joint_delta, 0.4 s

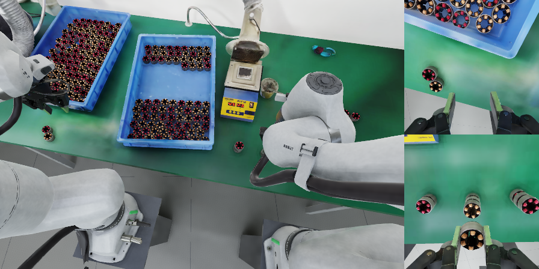R joints 22 -23 -2 -167 -2 145 23, 311 -192 133, 0 0 -100, 1 -100 0, 35. L joints 23 -7 22 -151 9 144 19, 301 601 128, -4 3 -100, 34 -94 -4, 55. Camera -2 -3 831, 40 8 -91, 19 -98 0

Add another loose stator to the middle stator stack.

R500500499501500498500466 L537593548554407535568499
